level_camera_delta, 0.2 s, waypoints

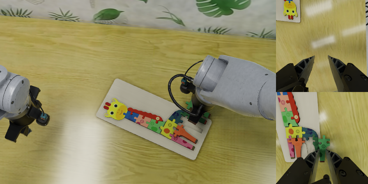R 176 1044 324, -2 100 3, 49 -2 87, 15. L -283 962 260, 0 100 0, -33 0 -94, 37. Camera 1084, 0 94 34, 100 0 0

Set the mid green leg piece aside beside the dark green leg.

R507503514499499499485 L500500500500500500499
